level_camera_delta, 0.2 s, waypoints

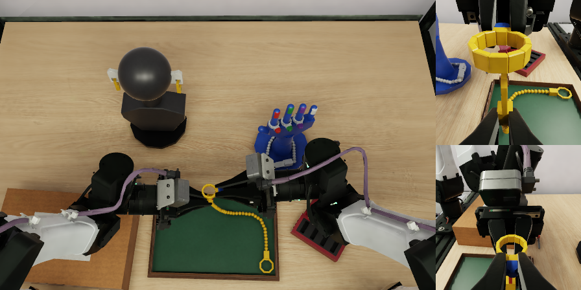R 15 699 216, -99 11 -5, -5 1 100, 10. L -21 756 213, 97 23 4, 5 -1 -100, 10. Camera 871, 1 92 40, 100 -1 0

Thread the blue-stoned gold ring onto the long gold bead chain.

R500500500500500500490 L501499502501499500490
